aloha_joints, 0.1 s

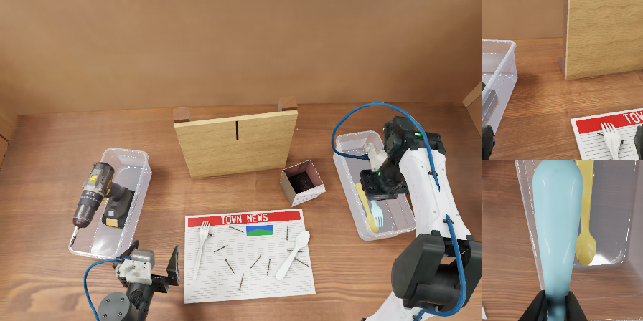R joints -10 109 97 -79 1 -12, 347 -322 152, -4 0 -100, 1 -100 0, 12. L joints 2 2 4 -17 13 2, 230 224 159, 96 -16 -25, -16 -99 2, 95. Camera 45 21 933, 47 -1 -88, -3 -100 -1
[0.036, 0.030, 0.074, -0.300, 0.220, 0.039, 1.00, -0.180, 1.910, 1.698, -1.383, 0.011, -0.209, 0.12]

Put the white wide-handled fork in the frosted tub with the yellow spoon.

[0.036, 0.030, 0.074, -0.300, 0.220, 0.039, 1.00, -0.268, 1.992, 1.618, -1.194, 0.010, -0.402, 0.00]
